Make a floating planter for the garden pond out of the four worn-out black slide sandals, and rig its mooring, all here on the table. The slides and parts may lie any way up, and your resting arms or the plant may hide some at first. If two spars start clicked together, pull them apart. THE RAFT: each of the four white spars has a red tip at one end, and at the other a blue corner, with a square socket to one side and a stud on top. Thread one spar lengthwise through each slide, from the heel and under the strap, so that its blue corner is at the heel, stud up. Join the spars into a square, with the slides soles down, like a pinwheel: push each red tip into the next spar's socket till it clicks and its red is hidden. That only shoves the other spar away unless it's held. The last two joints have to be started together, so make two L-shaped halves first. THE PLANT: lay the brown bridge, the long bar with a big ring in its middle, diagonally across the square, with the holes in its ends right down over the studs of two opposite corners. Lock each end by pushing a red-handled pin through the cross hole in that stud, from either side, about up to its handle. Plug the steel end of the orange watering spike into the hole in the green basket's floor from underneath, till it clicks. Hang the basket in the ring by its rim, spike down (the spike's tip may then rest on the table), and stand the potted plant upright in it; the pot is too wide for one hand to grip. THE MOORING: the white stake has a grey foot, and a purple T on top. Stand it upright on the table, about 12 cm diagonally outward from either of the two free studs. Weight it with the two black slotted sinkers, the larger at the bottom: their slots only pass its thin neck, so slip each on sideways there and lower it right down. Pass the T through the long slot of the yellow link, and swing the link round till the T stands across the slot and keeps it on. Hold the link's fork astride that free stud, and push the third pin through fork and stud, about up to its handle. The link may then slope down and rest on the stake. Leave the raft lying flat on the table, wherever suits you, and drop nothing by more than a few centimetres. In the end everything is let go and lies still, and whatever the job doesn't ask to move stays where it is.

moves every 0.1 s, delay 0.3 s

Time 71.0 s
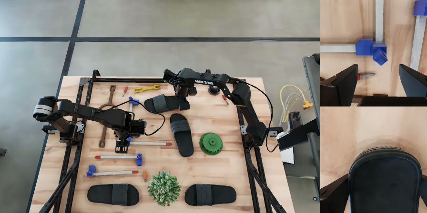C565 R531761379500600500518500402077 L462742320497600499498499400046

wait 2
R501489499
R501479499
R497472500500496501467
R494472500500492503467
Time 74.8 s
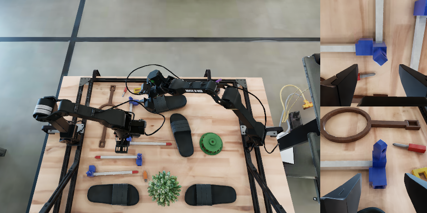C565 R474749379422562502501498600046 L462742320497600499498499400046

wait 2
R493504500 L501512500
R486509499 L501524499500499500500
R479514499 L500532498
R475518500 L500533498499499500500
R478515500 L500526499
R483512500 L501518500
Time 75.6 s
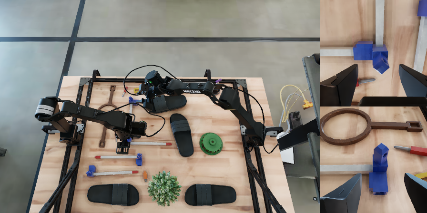C565 R470752379422562502501498600046 L462750320497600499498499400046

R487508500 L500509500500499500460
R490508500 L499504499500500500460
R495504500500500500460 L500500500500500500467
R498502500499500500460 L499500500500500500479
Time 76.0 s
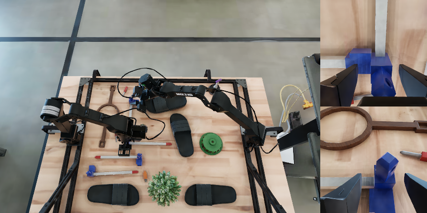C565 R462757379422562502501498600046 L462758319497600499499499400034

R500501500500499500466 L500500500500500500479
R500500500500500500479 L500500500500500500479
R500501499500500500479
R500501500500500500479
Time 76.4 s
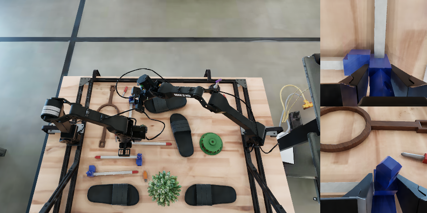C565 R461758379422562502501499600022 L462758319497600499500499400022

hold
hold
hold
hold
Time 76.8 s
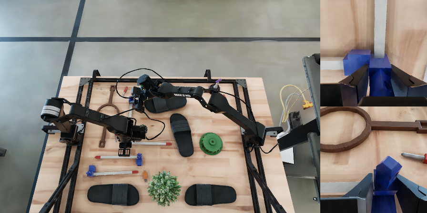C565 R461758379422562502501499600022 L462758319497600499500499400022

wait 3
R500500502 L500500496
R500499505 L500500493
R500500506 L500500491
R501500508 L501500490
R501500508 L500500490
R501500507 L500500490
R500500505 L500500491
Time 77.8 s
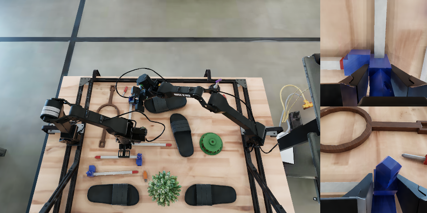C565 R461758380422562501500500600022 L462758317497600500500500400022

R500500505 L500500492
R500501503 L500500495
L500500498
hold
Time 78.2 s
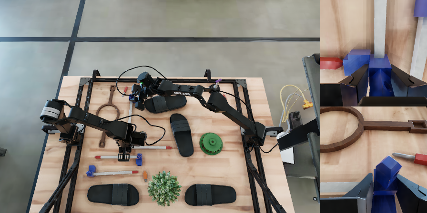C565 R461758383422562501501499600022 L462758313498600499500499400022

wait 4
R501490501
R501480500
R513472500
R525468499
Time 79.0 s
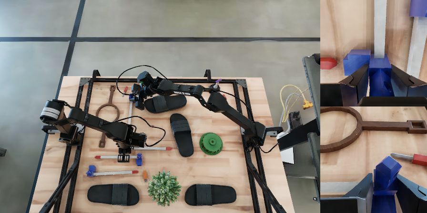C565 R461758383422562501501499600022 L462758313498600499499499400022

R541466500
R550463498
R557466499500503498490
R559468500499507497490
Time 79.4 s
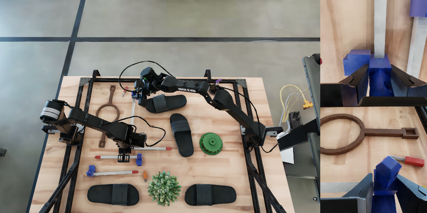C565 R470746383422563501501499600022 L462758313498600499499499400022

R563480503499515495490 L501489500
R565487504499521493490 L500480500
R567497506499528492490 L508476505500506499490
R568499507499531493490 L515479511500512500490
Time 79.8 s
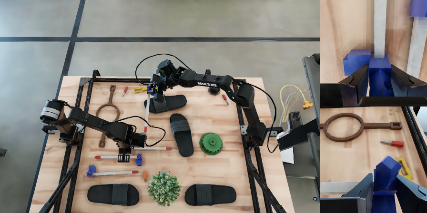C565 R497733383426567511515500599022 L462755313498600499500499400022

R569502506500532495490 L531480521500523499490
R569501507501532495490 L541481528501531499490
R568500507503532497490 L548488533501536499490
R569500506504532498490 L549493533501537500490
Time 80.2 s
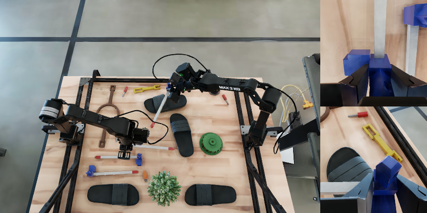C565 R524732386444573539554496584022 L471747318498600499478498402022

R569500507506533500490 L549503533501537500490
R570500506507532500490 L549510533501537499490
R563501505507529501490 L542514529501532499490
R558503505507526502490 L536514525501528500490
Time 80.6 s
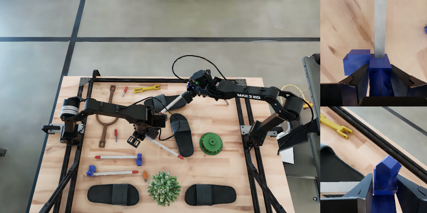C565 R552731388470570564584488553022 L490747331498600500433499426022

R541513504506519502490 L522515515501517500490
R528522503505513501490 L511518507500507500490
R513522501503506501490 L503516502
R505519500 L501513501
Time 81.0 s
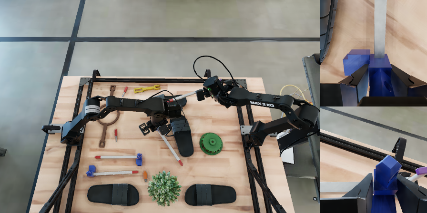C565 R571733389490564576596486524022 L502752339499600501413499451022

R501510500 L500506501
R500504500
hold
hold
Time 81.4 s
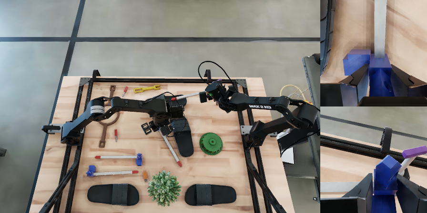C565 R574740389493562579597486519022 L503758340499600501413499451022

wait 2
L500500500500500500516
L500500500500500500516
L500500500500500500514
hold
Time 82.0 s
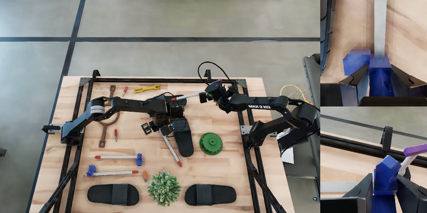C565 R574740389494562578597486519022 L503758340499600500413499451029

hold
hold
hold
L500488500
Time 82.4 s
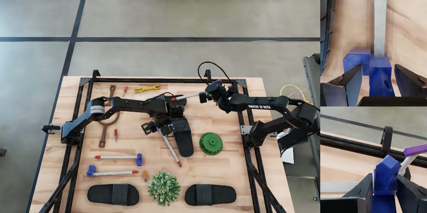C565 R574740389494562578597486519022 L503758340499600500413499451036

L500477500
L497463494500495500540
L494455488500490500540
L489458478500481501531
L486465473500475501511
L484481465500470502500
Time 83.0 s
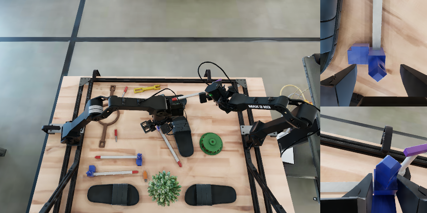C565 R574740389494562578597486519022 L502745338498600500416499446069

L482493462500466502500
L480500459500464503500
L480501459501463503500
L481500458501462503500
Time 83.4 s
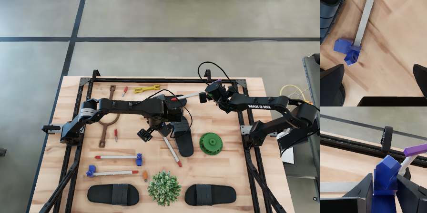C565 R574740389494562578597486519022 L495736323494600500449497414079

L480500459502462503500
L480500458502462503500
L480500458502463503500
L480500458503463502500
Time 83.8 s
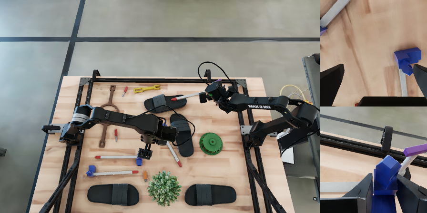C565 R574740389494562578597486519022 L488736309491600500492499400079

L480500459504463503500
L480499458504463503500
L479499459504463503500
L480500458504463503500
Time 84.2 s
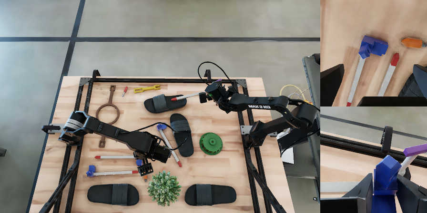C565 R574740389494562578597486519022 L480736292488599500543505410079

L480500459504463503500
L480500459505463503500
L480499459506463503500
L482499463505468503500
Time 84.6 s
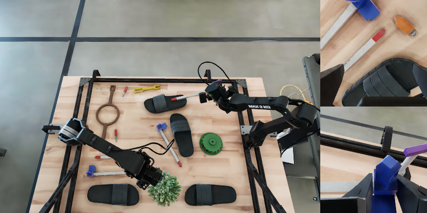C565 R574740389494562578597486519022 L471735275484599499581513443079

L485499468504472503500
L490500478503480502500
L493500485503486501500
L497500493501494501500
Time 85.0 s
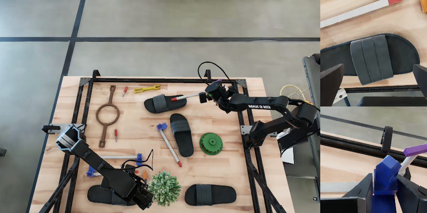C565 R574740389494562578597486519022 L464735260481598499597519485079

L499500497
hold
hold
hold
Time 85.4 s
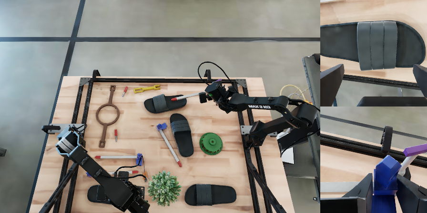C565 R574740389494562578597486519022 L463735257479598498598521498079

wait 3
L498507500
L497515500
L494525501501500500500
L494530500
L494527501
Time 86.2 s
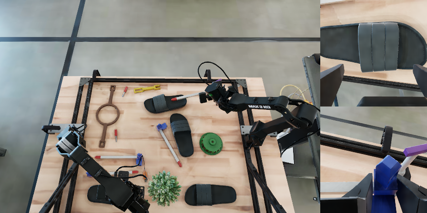C565 R574740389494562578597486519022 L462738257479598499598521498079

L496521500
L497514500
L497512500
L499506500500499499460
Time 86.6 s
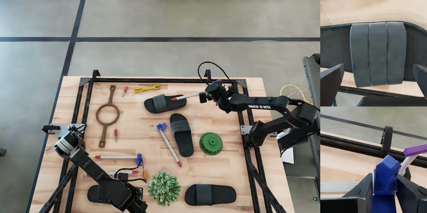C565 R574740389494562578597486519022 L460748257479598499598521497079

L500502500500499499460
L500500500500500500460
L500500500501500500460
L500500500500500500460
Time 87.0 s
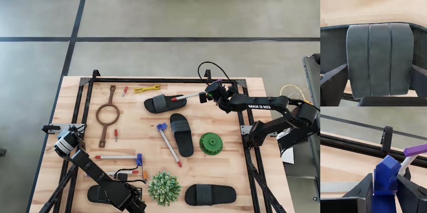C565 R574740389494562578597486519022 L459751257480598499598520498062

L500500500500500500460
L500492501
L500482500
L500480500
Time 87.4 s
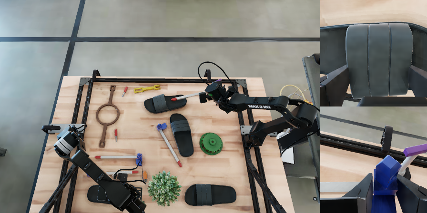C565 R574740389494562578597486519022 L459751257480598499598520498061

L500482500
L500491500
L500497500
hold
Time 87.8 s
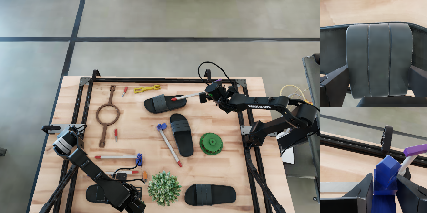C565 R574740389494562578597486519022 L459744257479598500598521498061

hold
hold
hold
hold
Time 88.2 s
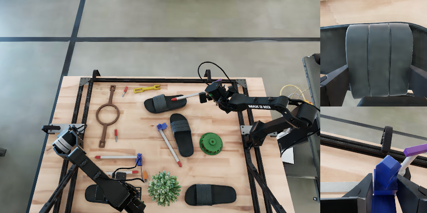C565 R574740389494562578597486519022 L459744257480598499598520498061

L501492507499503498490
L502485514498506497490
L505471526497512494490
L505461535497516492490
L506457543498519491490
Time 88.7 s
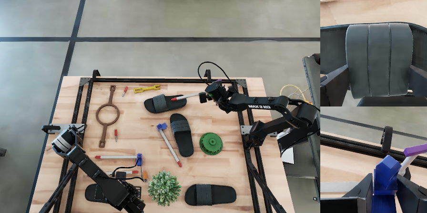C565 R574740389494562578597486519022 L459741259482598498598518494061

L506459548499521491490
L507470555501524492490
L508478559503527493490
L509490563506528495490
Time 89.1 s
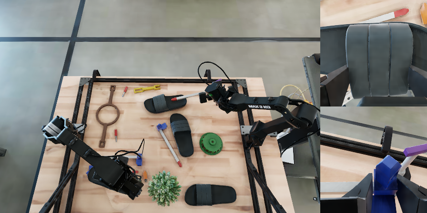C565 R574740389494562578597486519022 L462723278494600498594505465061

L509496565508529496490
L508503566509529498490
L509505564509529499490
L509517560509527502490
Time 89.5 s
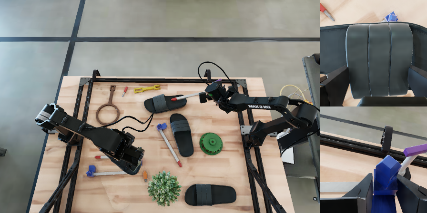C565 R574740389494562578597486519022 L465719300501600505577503436061

L508526557508526504490
L507538550506523507490
L507545545504520508490
L505545538503517508490
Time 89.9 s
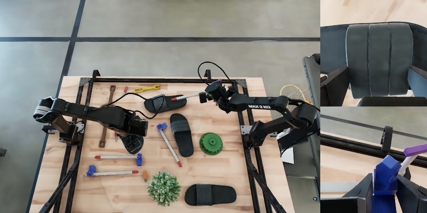C565 R574740389494562578597486519022 L469727327503599515543512410061

L505541534502515507490
L503533521502509505490
L501527509501504503490
L500518502
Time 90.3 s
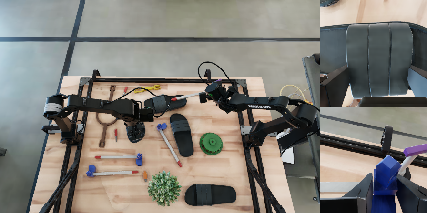C565 R574740389494562578597486519022 L471744342497598518520518404061

L501513501
L500507501
L500503501
hold
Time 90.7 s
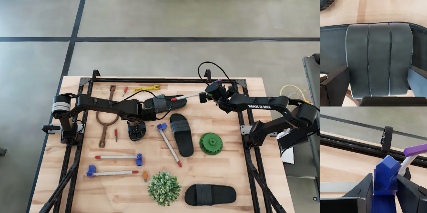C565 R574740389494562578597486519022 L472751343496598519518519404061

hold
L499500500500500500516
L500500500500500500516
L500500500500500500514
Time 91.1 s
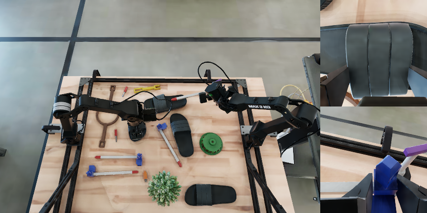C565 R574740389494562578597486519022 L472751343496598519518519404061

hold
hold
hold
hold
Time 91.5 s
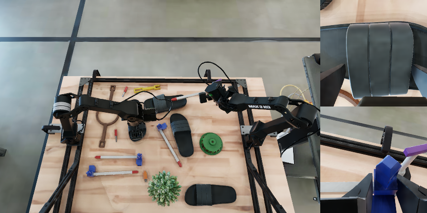C565 R574740389494562578597486519022 L472751343496598519518519404076

L500490500
L500480500
L501475497500504500470
L500476494499507501470
L503485486498516502481
L504494480496524503500
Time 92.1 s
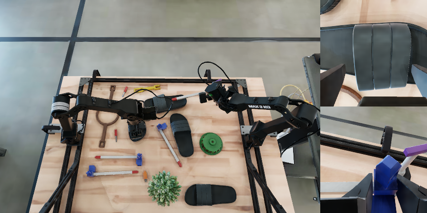C565 R574740389494562578597486519022 L471745343495598519517519403066

L505500474496531505500
L505500471495534505500
L505500470495535504500
L505500470495536503500
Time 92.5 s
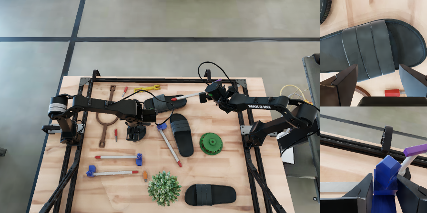C565 R574740389494562578597486519022 L473741334497599515480514403047

L505500470496535503500
L506500470496535503500
L506500471496535502500
L506499471496536501500
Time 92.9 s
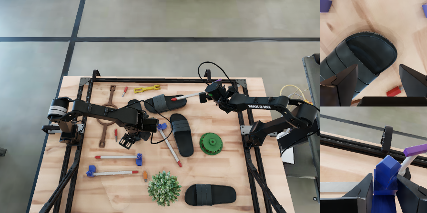C565 R574740389494562578597486519022 L475741324498599510440507420047

L505500471496536501500
L505500470496535500500
L504500474497530500500
L504500478497526500500
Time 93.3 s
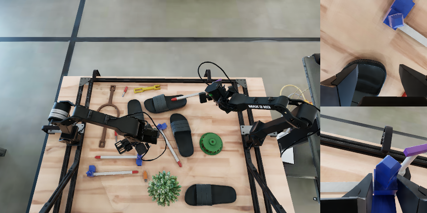C565 R574740389494562578597486519022 L477741312500600505409502458047

L504500485498518500500
L502500490499512500500
L501499495500506499500
L500500498
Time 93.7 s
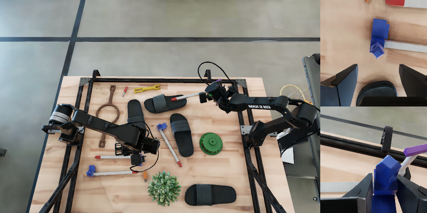C565 R574740389494562578597486519022 L478741302501600500400501496047

hold
hold
hold
hold
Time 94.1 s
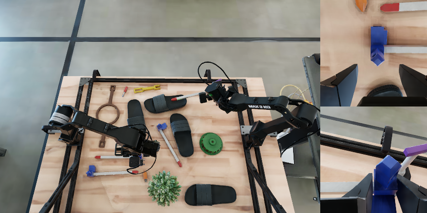C565 R574740389494562578597486519022 L478741302501600500400501499047

L500507500
L501515500
L501525499
L502531499
L501528500
L501522500
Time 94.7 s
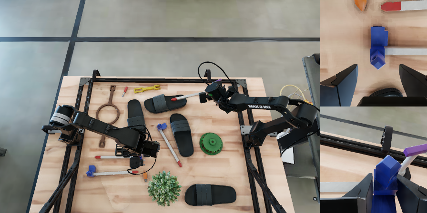C565 R574740389494562578597486519022 L479748302501600500400501499047

L501515500
L500512500
L500506500500500501460
L501503500500500501460
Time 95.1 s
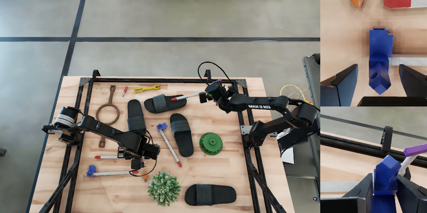C565 R574740389494562578597486519022 L479756302501600500400501499047

L501501500500500500467
L500500500500500500479
L500500500499500500479
L500500500499500500479
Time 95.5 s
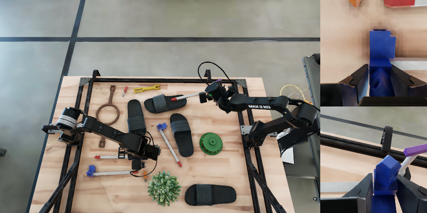C565 R574740389494562578597486519022 L479758302500600500400500499022

L500491500
L500482499
L501480499
L501483500
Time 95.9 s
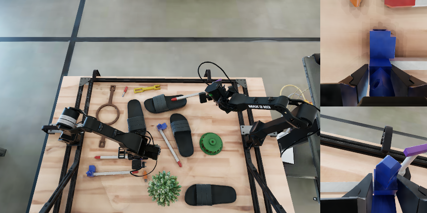C565 R574740389494562578597486519022 L479757302501600499400501499022

L501491500
L501496499
hold
hold
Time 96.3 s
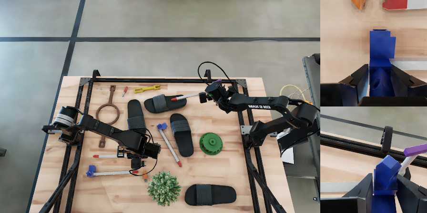C565 R574740389494562578597486519022 L479750302500600499400500499022

hold
L499496510501496500490
L496493519501491500490
L493486537501484500490
L491481548501479500490
L489477557501476501490
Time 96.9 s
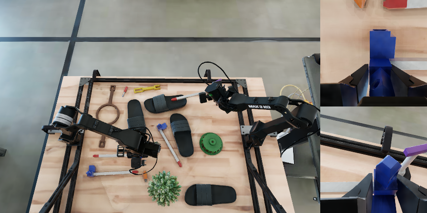C565 R574740389494562578597486519022 L478748307501600500400501491022

L488477559502474501490
L489477560502474500490
L489477559502474499490
L488481560502474499490
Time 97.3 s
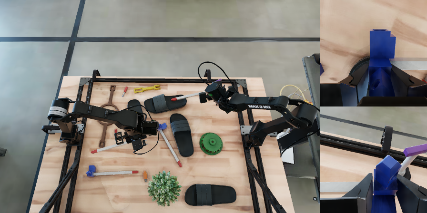C565 R574740389494562578597486519022 L474740326499600502407500462022

L488485562502473499490
L488492563502472499490
L489496564502472499490
L489498563502473499490
